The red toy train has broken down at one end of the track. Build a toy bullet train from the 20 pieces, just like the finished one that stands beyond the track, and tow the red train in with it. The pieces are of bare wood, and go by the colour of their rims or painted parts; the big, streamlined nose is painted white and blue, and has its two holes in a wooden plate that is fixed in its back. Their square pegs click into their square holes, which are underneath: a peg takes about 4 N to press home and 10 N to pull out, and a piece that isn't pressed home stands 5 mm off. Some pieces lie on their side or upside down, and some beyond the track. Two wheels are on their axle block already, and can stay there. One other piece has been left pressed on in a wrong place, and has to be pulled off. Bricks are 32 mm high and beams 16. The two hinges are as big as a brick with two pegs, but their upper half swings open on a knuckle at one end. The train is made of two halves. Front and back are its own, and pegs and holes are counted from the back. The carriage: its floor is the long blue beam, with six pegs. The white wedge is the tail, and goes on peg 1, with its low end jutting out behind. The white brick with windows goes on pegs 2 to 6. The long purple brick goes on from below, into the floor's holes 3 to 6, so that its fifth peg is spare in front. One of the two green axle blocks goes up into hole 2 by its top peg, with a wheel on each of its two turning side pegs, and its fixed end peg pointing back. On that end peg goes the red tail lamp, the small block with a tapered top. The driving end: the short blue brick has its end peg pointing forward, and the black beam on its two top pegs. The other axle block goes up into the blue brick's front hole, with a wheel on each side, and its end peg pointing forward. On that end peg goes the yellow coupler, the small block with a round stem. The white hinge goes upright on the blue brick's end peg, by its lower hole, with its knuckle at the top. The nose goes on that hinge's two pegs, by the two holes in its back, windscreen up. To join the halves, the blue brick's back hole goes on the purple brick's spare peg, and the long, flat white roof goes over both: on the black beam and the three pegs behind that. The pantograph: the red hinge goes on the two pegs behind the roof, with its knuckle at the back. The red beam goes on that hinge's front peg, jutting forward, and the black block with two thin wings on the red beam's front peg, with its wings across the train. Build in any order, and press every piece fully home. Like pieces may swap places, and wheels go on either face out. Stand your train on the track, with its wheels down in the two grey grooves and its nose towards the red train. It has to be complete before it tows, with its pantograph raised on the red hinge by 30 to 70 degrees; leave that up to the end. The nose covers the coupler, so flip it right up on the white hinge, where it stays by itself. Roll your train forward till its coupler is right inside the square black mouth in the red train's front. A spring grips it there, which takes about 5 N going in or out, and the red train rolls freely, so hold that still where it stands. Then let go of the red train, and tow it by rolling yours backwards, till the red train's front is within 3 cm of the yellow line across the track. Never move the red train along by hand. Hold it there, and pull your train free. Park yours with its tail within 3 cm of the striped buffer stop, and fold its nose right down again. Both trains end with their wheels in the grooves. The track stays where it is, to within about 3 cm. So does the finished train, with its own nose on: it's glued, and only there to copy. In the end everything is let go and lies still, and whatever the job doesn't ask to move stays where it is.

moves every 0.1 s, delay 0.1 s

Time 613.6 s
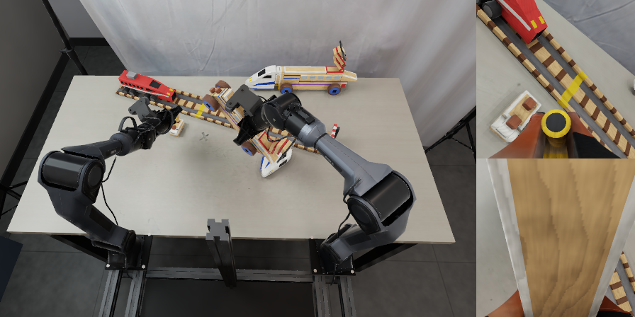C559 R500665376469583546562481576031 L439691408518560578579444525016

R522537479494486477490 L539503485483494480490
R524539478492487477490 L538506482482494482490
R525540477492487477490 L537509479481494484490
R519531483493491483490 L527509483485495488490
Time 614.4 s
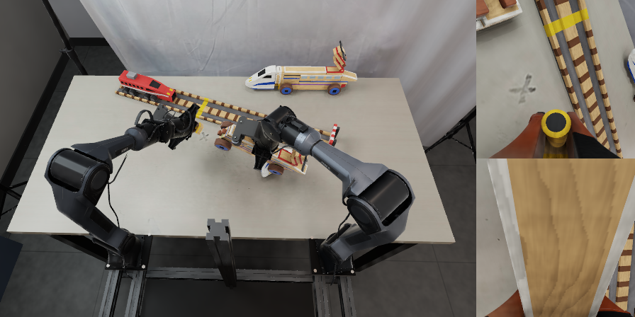C559 R512681365491595529533475591031 L458695398530576558555436554016

R527534477489491480490 L525516473482495492490
R524530480490492483490 L521513477484496493490
R528531478489492481490 L522515473482495494490
R530533476487491479490 L524516469480495494490
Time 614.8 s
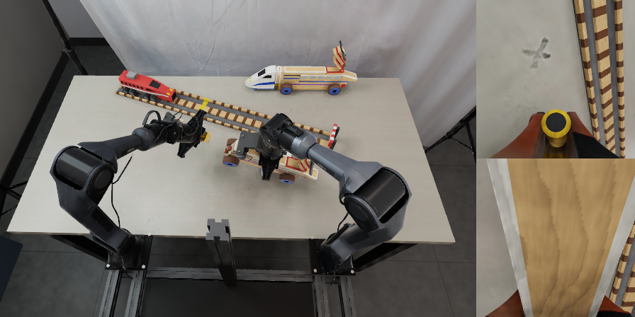C559 R517689360502598521522479595031 L465699392533582547548442566016

R526527479489492482490 L519513473483496495490
R529528478487492481490 L519515470482495496490
R532530476486492480490 L520516466480495497490
R529526478487493482490 L517513470483495497490
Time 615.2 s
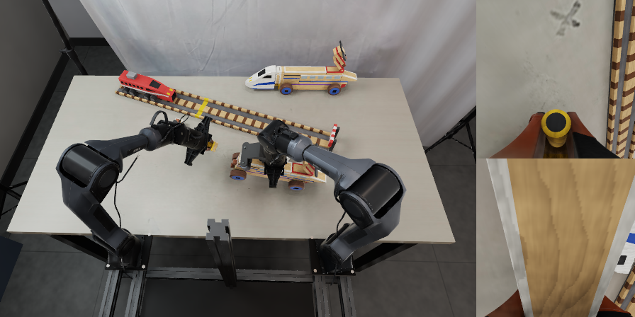C559 R522695355513598513511485598031 L470703385534587534543453577016

R526526480487495482490 L516514466482495498490
R523527482488496483490 L517514463480494499490
R521523484490497485490 L515512468483495499490
R519521486492498487490 L514512464481495500490
